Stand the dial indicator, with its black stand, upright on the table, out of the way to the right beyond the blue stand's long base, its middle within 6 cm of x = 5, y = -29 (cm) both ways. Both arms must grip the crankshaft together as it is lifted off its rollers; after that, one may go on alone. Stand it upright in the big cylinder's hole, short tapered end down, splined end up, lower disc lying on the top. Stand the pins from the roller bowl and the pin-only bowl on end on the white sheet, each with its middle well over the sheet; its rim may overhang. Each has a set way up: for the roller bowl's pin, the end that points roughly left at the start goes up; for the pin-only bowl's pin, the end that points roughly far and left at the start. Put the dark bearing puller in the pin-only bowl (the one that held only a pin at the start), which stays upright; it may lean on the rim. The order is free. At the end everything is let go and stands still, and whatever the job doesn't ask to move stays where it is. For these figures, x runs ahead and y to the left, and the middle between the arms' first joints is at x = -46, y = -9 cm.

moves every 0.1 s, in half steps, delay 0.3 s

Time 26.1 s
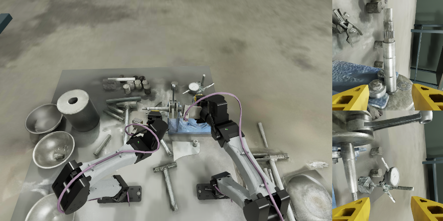C556 R531674376467544584509413549042 L486692369502536593502407536044

R498620472453492484500
R500612472455494486500
R502594470459496489500
R506566470469498491500
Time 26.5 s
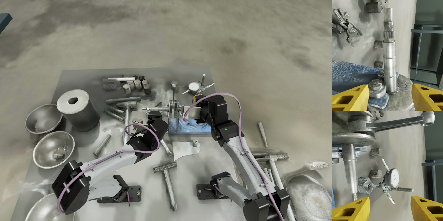C556 R530677376466546582506414551042 L486692369502536593502407536044

R506548472477500492500
R506538476480500494500
R506530480484500495500
R507522487488502497500
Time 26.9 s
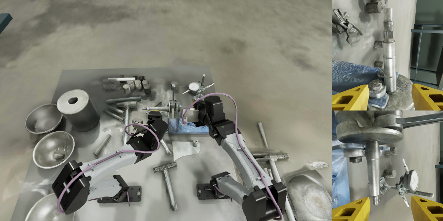C556 R530685374466555576503420560042 L486692369502536593502407536044

R505514490492502497500
R504506496
hold
hold
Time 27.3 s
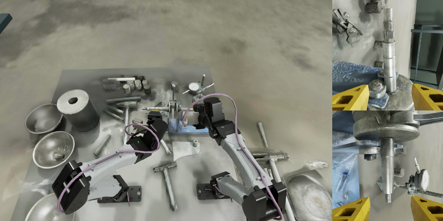C556 R530688372467561572501424565042 L486692369502536593502407536044

R502496504
R502496504
R502496504
R500496502
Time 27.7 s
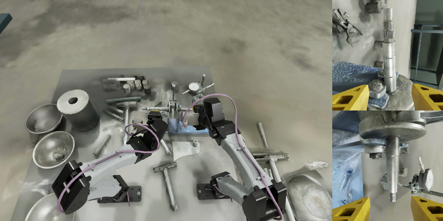C556 R530689372468562571501425566042 L486692369502536593502407536044

R500496502
R500496502
R498496502
R498496502
R490504523504500502500 L506506525500502500500
R482512547506500502500 L512510547502504500500
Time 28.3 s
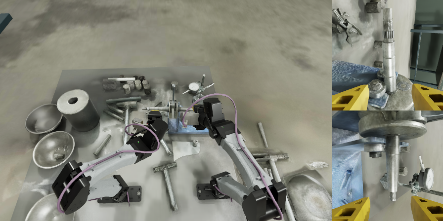C556 R531689372468562572501425566042 L486692369502535593501406535044

R477526558 L515520565
R475534560 L518522568500506498500
R478528548504500502500 L519512556502506496500
R483522541 L520504548502508496500
R487514531 L517502534502508496500
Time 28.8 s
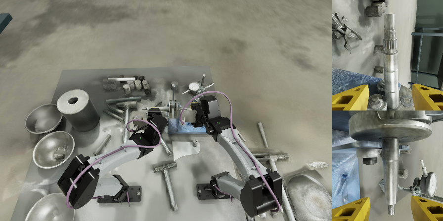C556 R528694379468563571501425566042 L485697377499537593502407537044

R490510523 L514504527500506498500
R493506513 L513504515500506498500
R495504508 L513502507500506498500
R498502504 L512500503500506498500
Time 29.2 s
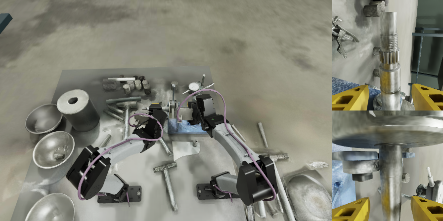C556 R526698384468562572501425566042 L485698384499536593501407536044

R498504502 L510502503
R498506502498500500460 L510502503500504500460
R498506502498500500460 L508504503500504500460
R498504502500500500481 L508504501500504500479
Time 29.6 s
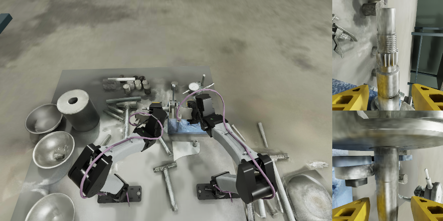C556 R525698385468561572501424565042 L486698385500536593501407536044

R498500504500500500483 L506500502500504500481
R498500504500500500483 L506500502500504500481
R498500504500500500483 L506500502500504500481
R498500504 L506500502
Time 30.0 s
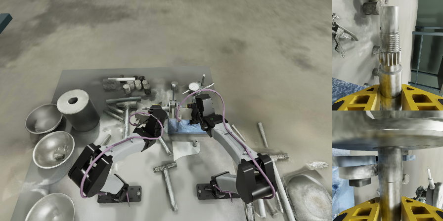C556 R525698384468562572501424566018 L486698385501536593501407536020

R498500504 L506500502
R498492504 L506490502
R498482504 L506482502
R498458504 L506458502
R498436504 L506434500
R498412504 L506412500
R498388504510498501490 L506390500510502499490
R498366506516496501490 L502368502516500497490
R493348511524494504490 L498350504522498496490
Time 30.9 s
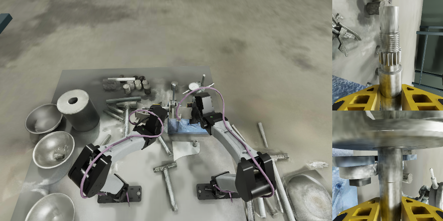C556 R525698384470567568502430571018 L486698385501543590502410543020

R490352519532492505490 L493356507529496494490
R490364523538492507490 L495368510533496493490
R488378525540492507490 L493384511533494493490
R488384525538492507490 L493390511533494493490
